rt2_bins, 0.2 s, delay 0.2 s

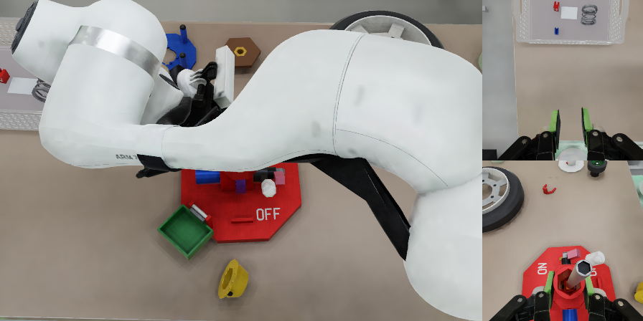R 397 7 143, -2 -70 -71, -100 2 0, 35. L 362 430 267, 27 -3 -96, 5 -100 4, 27. Camera -13 -8 861, 47 2 -88, 2 -100 -1

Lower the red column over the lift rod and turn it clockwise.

0 128 128 128 129 128 128 98 128 128 128 128 128 128 171
